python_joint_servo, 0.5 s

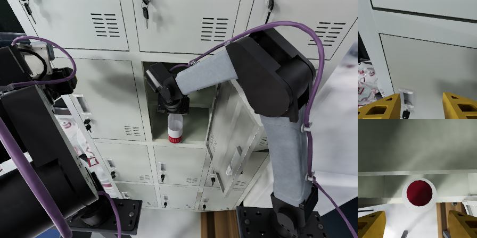R joints 47 120 77 -20 27 41, 380 64 30, 61 0 -79, -2 -100 -1, 56. L joints 40 60 31 7 28 6, 308 387 201, 93 17 -32, 20 -98 8, 35. Camera -143 25 525, 68 3 -73, 6 -100 2
right.servo_j([0.816, 2.086, 1.346, -0.344, 0.465, 0.719])
right.gripper.move(0.056)
left.servo_j([0.705, 1.051, 0.549, 0.124, 0.494, 0.098])
left.gripper.move(0.035)

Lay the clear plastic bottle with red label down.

right.servo_j([0.766, 2.205, 1.373, -0.231, 0.440, 0.680])
